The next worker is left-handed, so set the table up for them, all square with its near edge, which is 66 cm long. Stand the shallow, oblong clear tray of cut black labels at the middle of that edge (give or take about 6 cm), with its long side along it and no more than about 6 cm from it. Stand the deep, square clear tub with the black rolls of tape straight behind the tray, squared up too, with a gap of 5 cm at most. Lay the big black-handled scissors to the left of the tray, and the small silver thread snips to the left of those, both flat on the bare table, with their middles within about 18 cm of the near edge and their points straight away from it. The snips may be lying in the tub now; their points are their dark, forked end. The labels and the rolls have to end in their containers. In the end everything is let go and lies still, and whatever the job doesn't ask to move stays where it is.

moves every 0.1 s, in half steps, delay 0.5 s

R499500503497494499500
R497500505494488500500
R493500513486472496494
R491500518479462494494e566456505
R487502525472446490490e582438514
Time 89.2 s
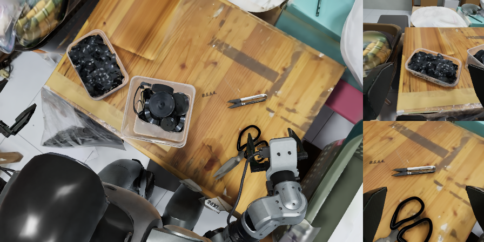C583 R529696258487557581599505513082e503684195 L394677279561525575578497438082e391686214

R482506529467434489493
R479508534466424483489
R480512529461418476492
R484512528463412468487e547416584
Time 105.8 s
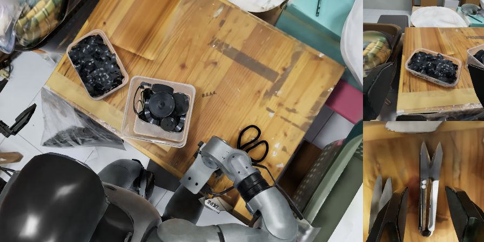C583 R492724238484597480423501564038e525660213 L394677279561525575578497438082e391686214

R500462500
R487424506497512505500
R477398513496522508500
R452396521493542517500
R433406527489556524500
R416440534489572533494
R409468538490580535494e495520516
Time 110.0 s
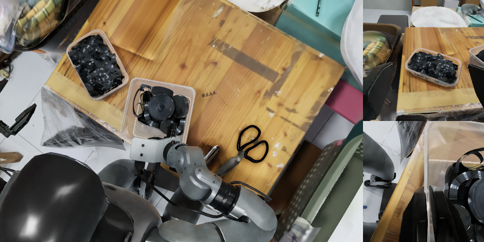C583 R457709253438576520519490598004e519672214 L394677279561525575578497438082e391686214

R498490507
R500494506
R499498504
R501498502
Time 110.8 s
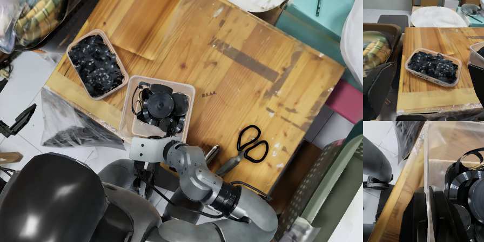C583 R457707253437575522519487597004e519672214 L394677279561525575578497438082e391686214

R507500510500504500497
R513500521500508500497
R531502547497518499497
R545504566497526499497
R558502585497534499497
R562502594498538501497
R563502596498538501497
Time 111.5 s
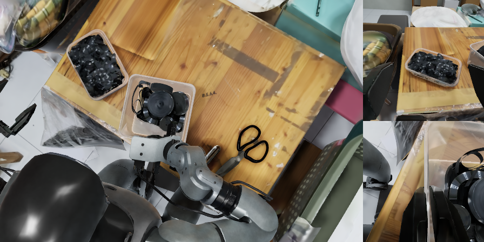C583 R458707254437574523520487597004e519672214 L394677279561525575578497438082e391686214

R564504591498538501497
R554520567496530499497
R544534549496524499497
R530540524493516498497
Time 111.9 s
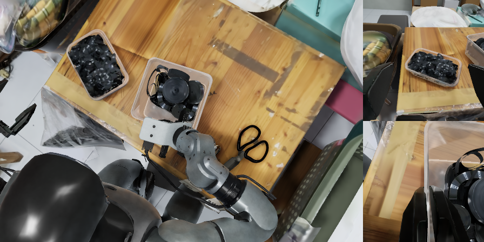C583 R465707266442575531534487593004e519672216 L394677279561525575578497438082e391686214

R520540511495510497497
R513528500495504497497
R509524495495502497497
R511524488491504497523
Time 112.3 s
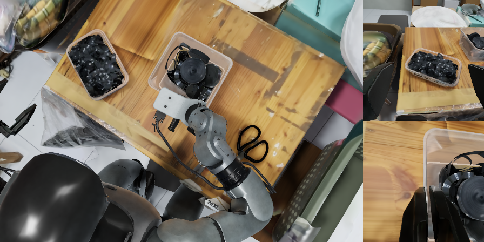C583 R473707280447574542550487586003e517672221 L394677279561525575578497438082e391686214

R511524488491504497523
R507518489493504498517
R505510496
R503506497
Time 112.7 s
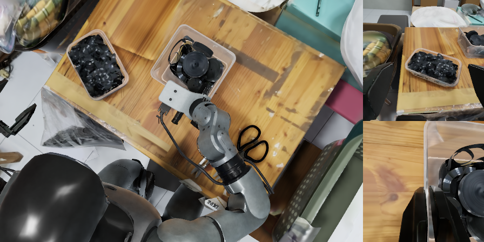C583 R475710284448573545553486584004e516673221 L394677279561525575578497438082e391686214

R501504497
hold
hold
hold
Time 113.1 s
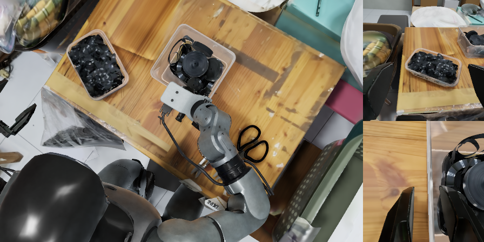C583 R476712283450575544554487583025e516673221 L394677279561525575578497438082e391686214

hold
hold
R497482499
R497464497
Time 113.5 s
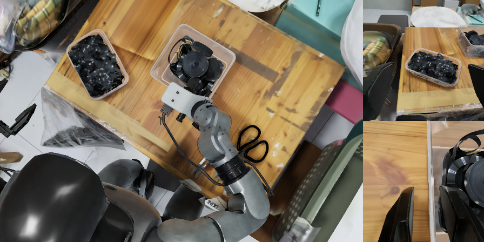C583 R477713282451575544555488583025e516673221 L394677279561525575578497438082e391686214

R494440495
R494426495500498500500
R478442496497486497500
R466466498496474495500
R439490498495456489500
R417502496493442485500
R399506498495430478500
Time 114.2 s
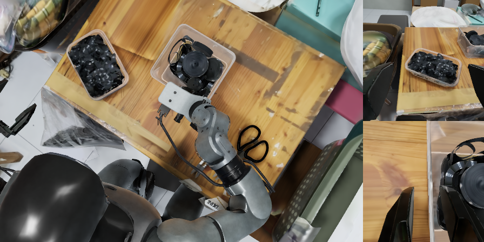C583 R476707282451575544555487583025e516672222 L394677279561525575578497438082e391686214

R394512497497424476500
R394520497501422475496
R398526500503422476500
R413540504506430477500
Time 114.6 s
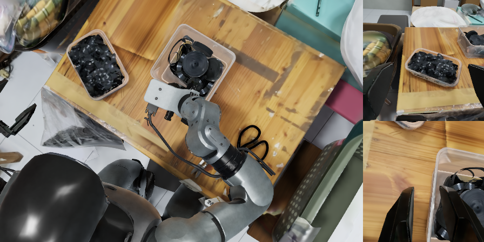C583 R467700282446578533537486592025e515667231 L394677279561525575578497438082e391686214

R427552508509440481500
R452550507506458486500
R471538509505470490500
R493520511505486494500
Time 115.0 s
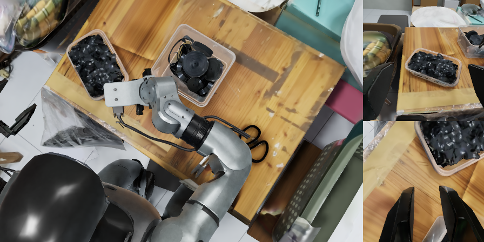C583 R447700281447584508489484598024e504662245 L394677279561525575578497438082e391686214

R500506508503494497500
R504498507
R502496508
R502496508
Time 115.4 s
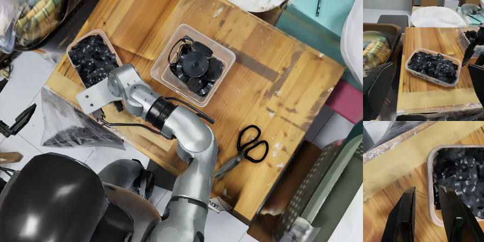C583 R433708281454589494455483588022e489660252 L394677279561525575578497438082e391686214

R502496506
R501496504
hold
hold
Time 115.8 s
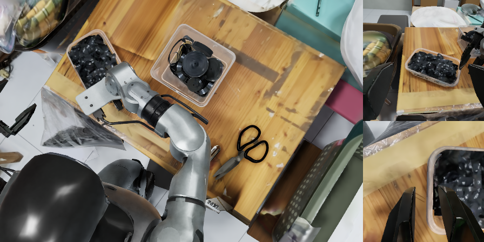C583 R432710281456590492451483585022e486660252 L394677279561525575578497438082e391686214

hold
hold
hold
R498506501
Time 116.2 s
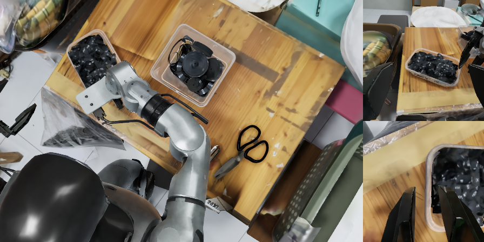C583 R432710282457590493451483585022e486660252 L394677279561525575578497438082e391686214

R497512503
R495524504500502500500
R493536504
R495544504
R498546507
R499536504
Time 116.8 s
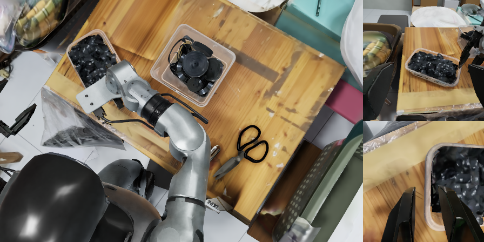C583 R433710283457590493451483585022e485660252 L394677279561525575578497438082e391686214

R501530504
R502518499500500500478
R503512497500500500478
R503508497499500498490
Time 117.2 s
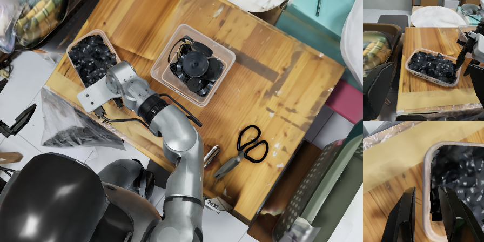C583 R431715283456590493451483586022e482661252 L394677279561525575578497438082e391686214

R503508497499500498493
R505510496499502498493
R503508495499500498493
R503498495
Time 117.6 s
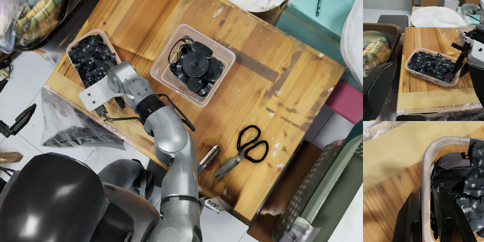C583 R430718284456589494452482586009e478662251 L394677279561525575578497438082e391686214

R503490497
R501482497
R498476501
R496478501
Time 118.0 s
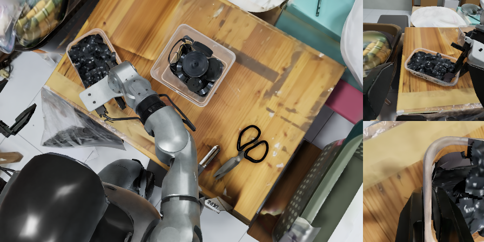C583 R430718285455589494452481586008e479663251 L394677279561525575578497438082e391686214

R492484502
R492488502
R492490502
R492490502
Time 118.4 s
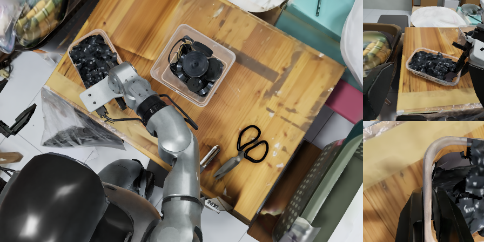C583 R432717284458591494451483586008e480662251 L394677279561525575578497438082e391686214

R492490502
R494492502
R496496501
hold
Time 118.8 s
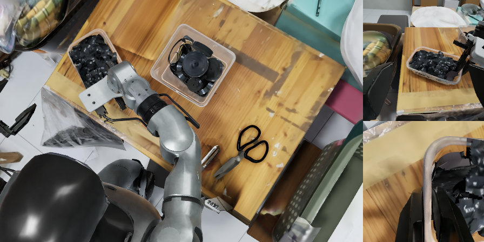C583 R432716284458590494451483586008e481662252 L394677279561525575578497438082e391686214

hold
hold
R507500496
R514500491500496500493
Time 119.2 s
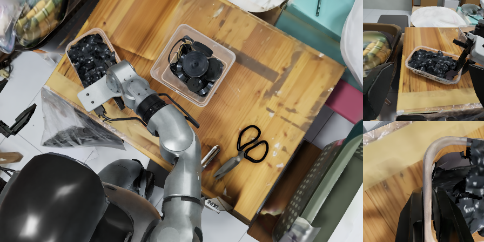C583 R431715284457590494451483586008e481661252 L394677279561525575578497438082e391686214

R535502477498490501493
R548504464497486499493
R570504449497478499493
R573502438499472498493
R587502429500468500493
R589502422500466500493
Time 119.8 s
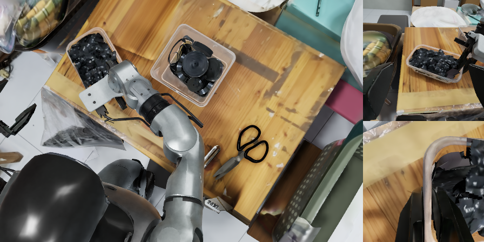C583 R433715284456590494451482585008e484662251 L394677279561525575578497438082e391686214

R595502420498464501493
R595500420498464501493
R590500424499464503493
R587502429499468503493e552492444
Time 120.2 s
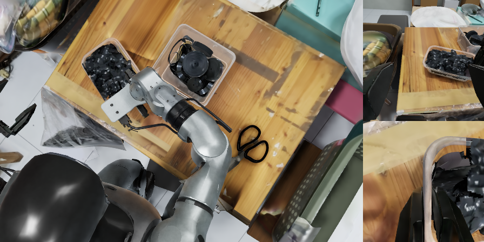C583 R446715277458590489442483580008e498662248 L394677279561525575578496438082e391686214

R573504438499472503493e538496453
R564502451500476500493
R545508469502482499493
R532520475500488500493
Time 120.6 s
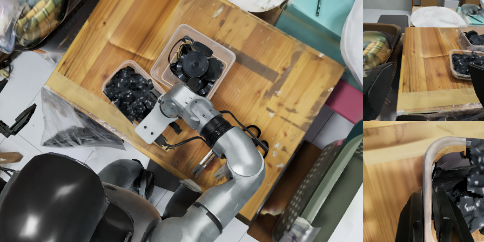C583 R464715264461590481429483568008e512660240 L394677279561525575578496438082e391686214

R517526486
R512528490
R506520494
R504512492
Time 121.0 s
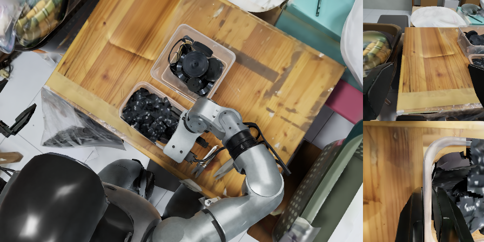C583 R478715254465590474418483554008e520658232 L394677279561525575578496438082e391686214

R506510492496502499517
R506510492496502499517
R504508492496502499513
R503508491
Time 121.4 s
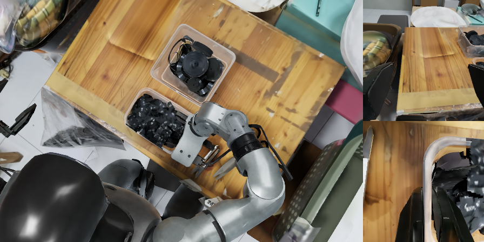C583 R479718253464590474417482552008e520659231 L394677279561525575578496438082e391686214

R502506493
R503504495
R501502497
hold
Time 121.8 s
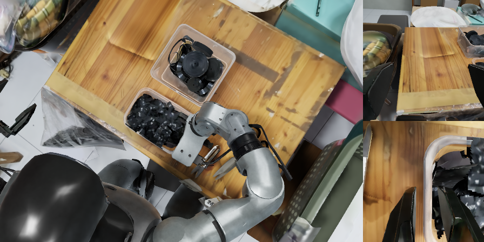C583 R480718253464590474417482552022e520659231 L394677279561525575578496438082e391686214

hold
hold
hold
R503484497
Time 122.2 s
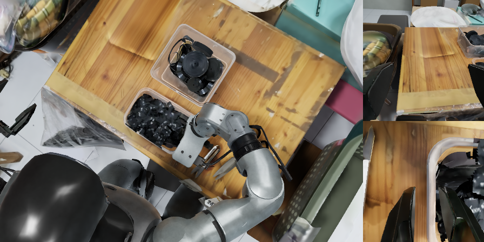C583 R480719252464589473417482553023e520659231 L394677279561525575578496438082e391686214

R505466496
R508444493
R511432496502500499500
R532448490495508497500
R551470482488514495500
R581494471481522493509
R603510462476528491509
R611530459472530492510
